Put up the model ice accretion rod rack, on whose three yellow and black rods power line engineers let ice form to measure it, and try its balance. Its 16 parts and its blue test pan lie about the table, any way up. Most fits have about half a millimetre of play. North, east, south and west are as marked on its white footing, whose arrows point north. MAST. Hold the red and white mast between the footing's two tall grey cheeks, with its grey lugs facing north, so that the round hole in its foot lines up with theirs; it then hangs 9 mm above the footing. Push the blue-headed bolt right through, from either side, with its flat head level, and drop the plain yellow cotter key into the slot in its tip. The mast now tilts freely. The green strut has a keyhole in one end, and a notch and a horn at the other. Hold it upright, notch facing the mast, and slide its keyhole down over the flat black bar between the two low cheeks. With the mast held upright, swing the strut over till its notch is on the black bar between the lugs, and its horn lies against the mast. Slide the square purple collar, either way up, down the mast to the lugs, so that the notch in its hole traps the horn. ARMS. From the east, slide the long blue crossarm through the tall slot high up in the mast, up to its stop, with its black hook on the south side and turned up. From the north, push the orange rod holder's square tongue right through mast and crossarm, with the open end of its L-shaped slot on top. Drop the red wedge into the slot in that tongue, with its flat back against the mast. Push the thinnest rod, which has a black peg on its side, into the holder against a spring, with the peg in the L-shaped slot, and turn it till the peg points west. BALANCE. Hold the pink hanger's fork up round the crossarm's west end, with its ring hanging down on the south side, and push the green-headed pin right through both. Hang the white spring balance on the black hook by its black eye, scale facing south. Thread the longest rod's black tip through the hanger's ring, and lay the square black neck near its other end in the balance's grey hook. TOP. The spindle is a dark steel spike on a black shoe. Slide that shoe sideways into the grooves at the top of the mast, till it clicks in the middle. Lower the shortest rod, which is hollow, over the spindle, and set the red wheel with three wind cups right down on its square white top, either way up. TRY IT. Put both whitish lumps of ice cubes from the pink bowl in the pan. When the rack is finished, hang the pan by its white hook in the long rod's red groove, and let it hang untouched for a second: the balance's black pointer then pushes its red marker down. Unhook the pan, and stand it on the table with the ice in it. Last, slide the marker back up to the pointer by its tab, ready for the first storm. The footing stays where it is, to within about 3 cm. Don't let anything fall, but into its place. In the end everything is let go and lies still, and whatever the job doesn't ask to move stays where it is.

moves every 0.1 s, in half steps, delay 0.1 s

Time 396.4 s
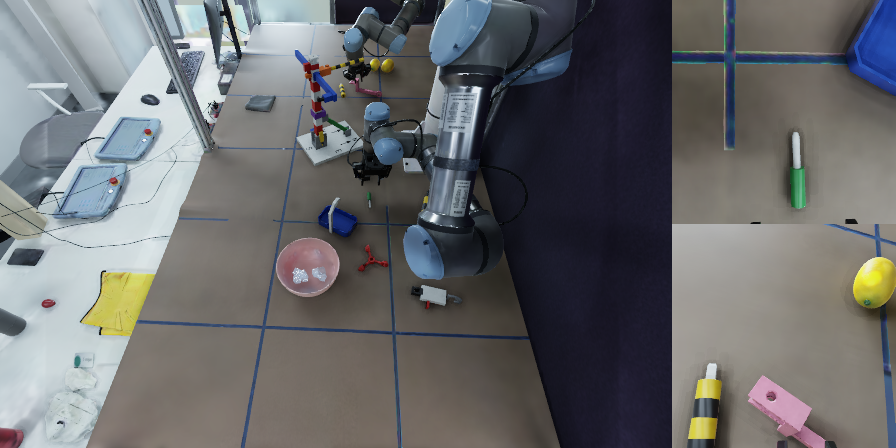C554 R521734638511588546597480515028 L525735464500600500400500500057

R516480503466442492500
R518482499465442490500
R520484497465442490500
R520486497465442490500
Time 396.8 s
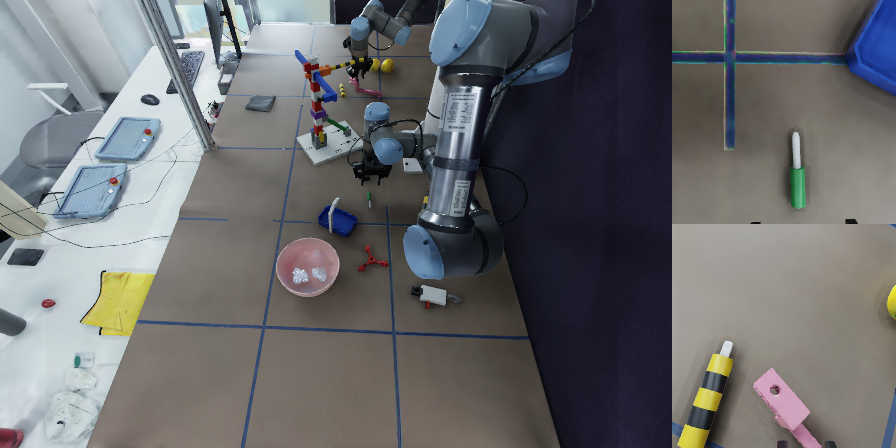C554 R523732638505594535590481540028 L525735464500600500400500500057

R520488497465444490500
R516490497474456493500
R516494499476460493500
R514498499478464495500
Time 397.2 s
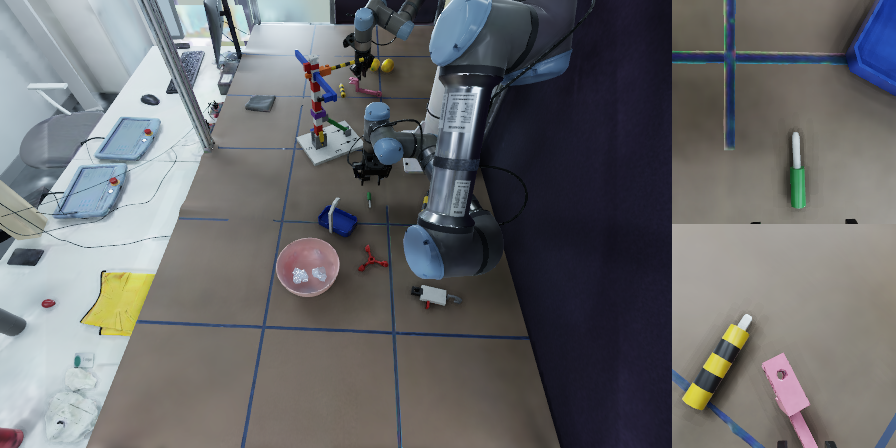C554 R525731638502597523578484561028 L525735464500600500400500500057

R514502501478466495500
R510502501482474497500
R510504501484476497500
R510506503486478497500
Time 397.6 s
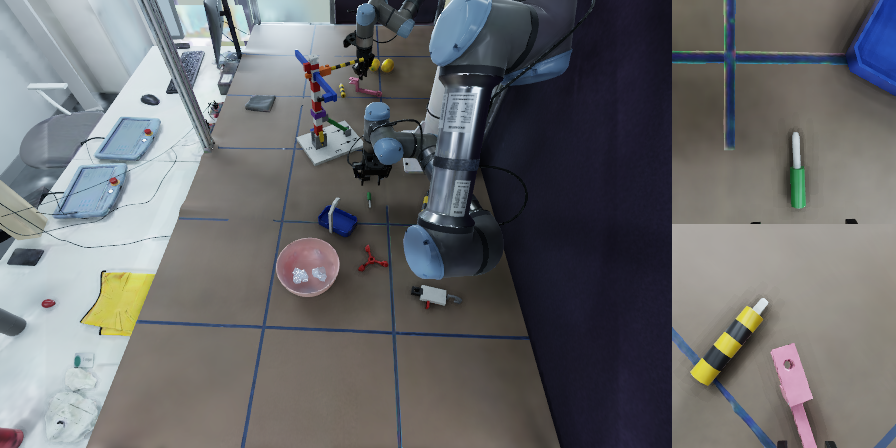C554 R527731638501599514568489572028 L525735464500600500400500500057

R510506503488478497500
R508506504488480497500
R508506506490480497500
R508506504490482497500
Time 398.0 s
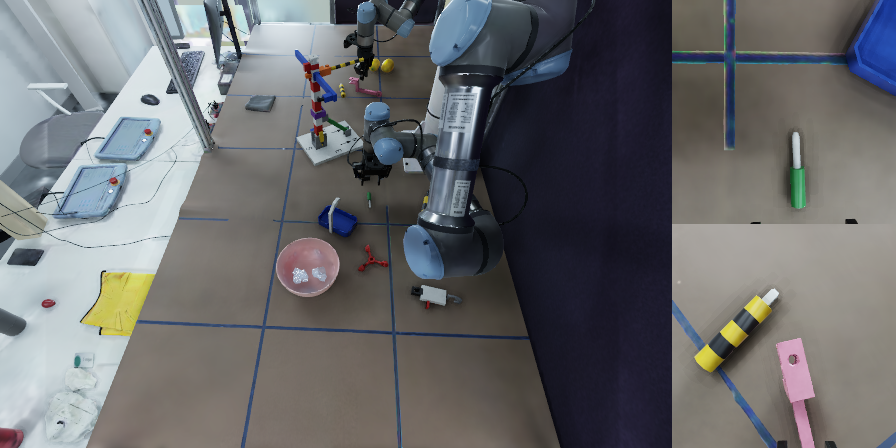C554 R528732638502600509561492579028 L525735464500600500400500500057

R508506504490484497500
R506506504490484497500
R506506504490484497500
R506506504490484497500
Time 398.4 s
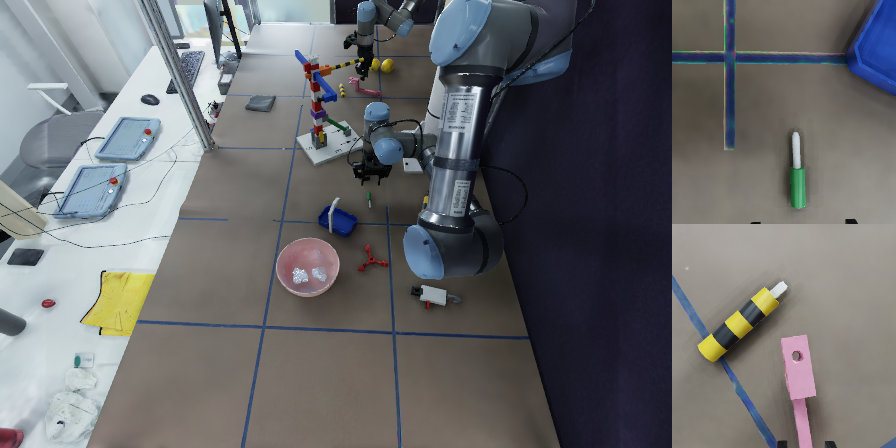C554 R528732639502600505556495583028 L525735464500600500400500500057

R506506504492484496500
R508506504492484498500
R506504504494488498500
R506504504494488498500
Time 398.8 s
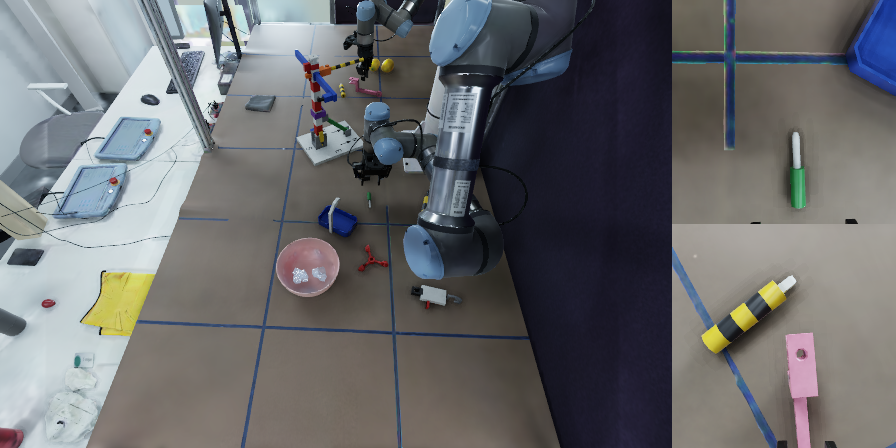C554 R529733639504600501550497587028 L525735464500600500400500500057

R506504504492488498500
R506504504494490498500
R504504504494492498500
R504502504496494498500
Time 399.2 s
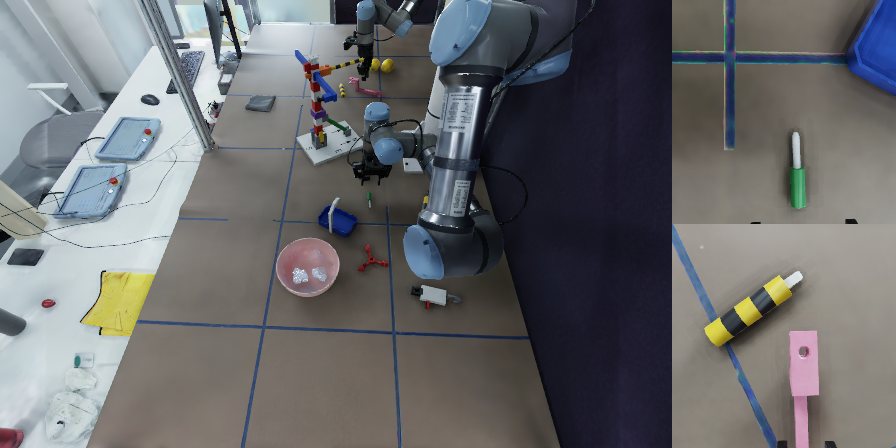C554 R530733639504600499546499589028 L525735464500600500400500500057

hold
hold
hold
hold
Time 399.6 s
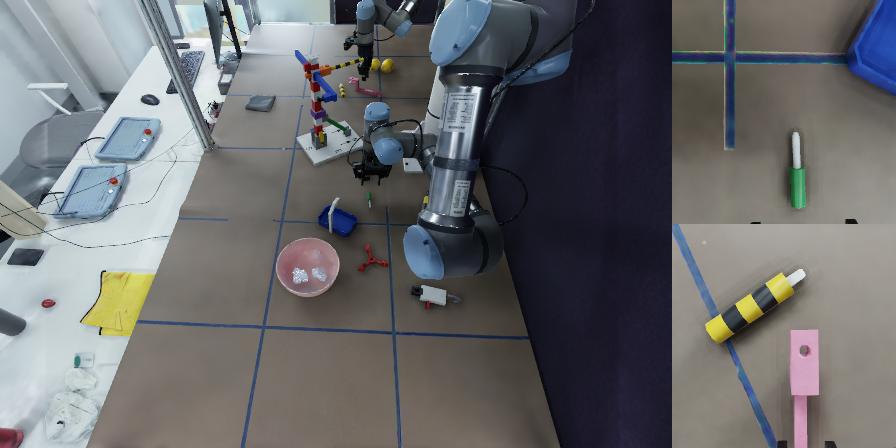C554 R530733639505600497544500590028 L525735464500600500400500500057

hold
hold
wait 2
R500512498500500500512
R500524498500500500512
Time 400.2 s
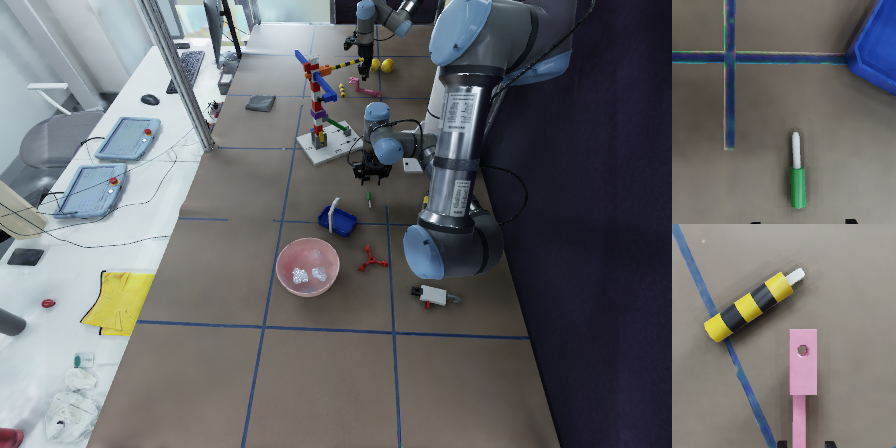C554 R530734640505600497544500590028 L525735464500600500400500500057

R500534498500500502512
R502542496500500502512
R502542496
R502542496
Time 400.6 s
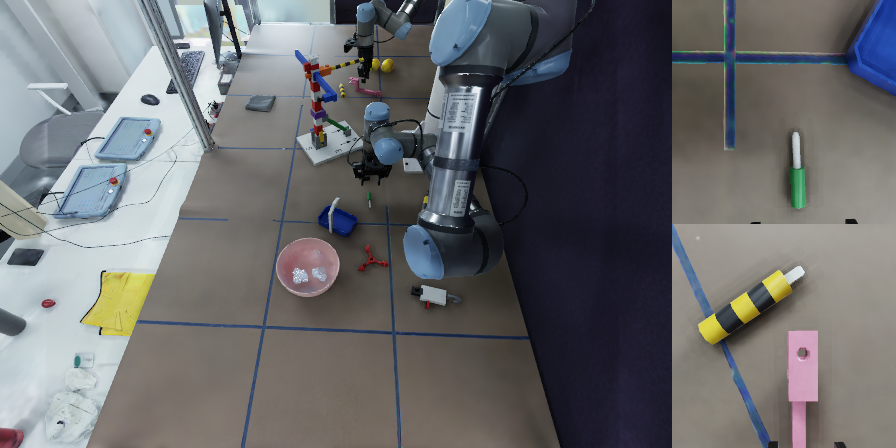C554 R530737640504600497544500590041 L525735464500600500400500500057

R502538496
R502534496
R502532496
R502528496
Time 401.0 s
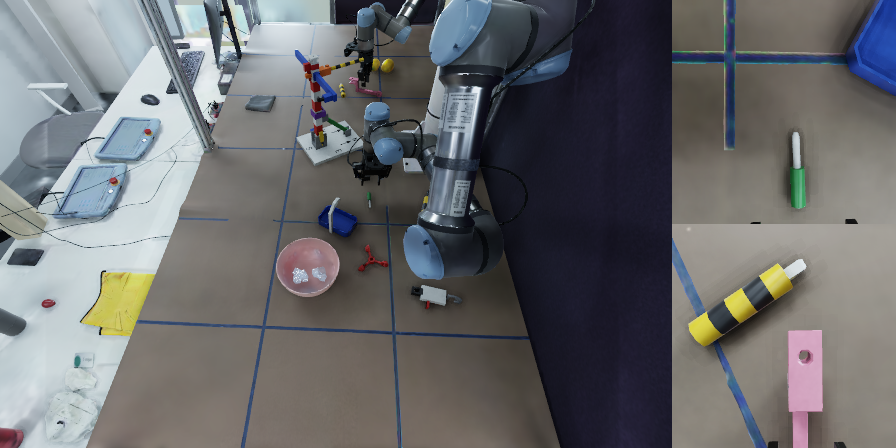C554 R530742640504600497544501590041 L525735464500600500400500500057

R500526496
R500524496
R500522496
R500520496
